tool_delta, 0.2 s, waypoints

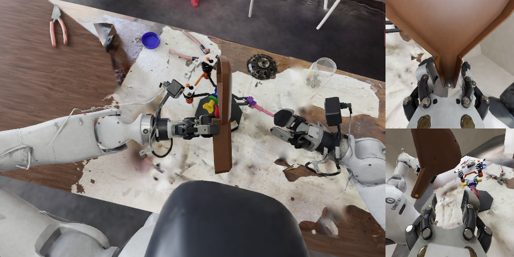R 222 586 216, -91 1 42, 38 44 81, 61. L 53 550 191, 100 -6 3, -4 -92 -40, 61. Camera 868, 0 95 32, 100 0 0

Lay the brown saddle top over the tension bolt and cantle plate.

R499496503501500487501 L502499502499500501459
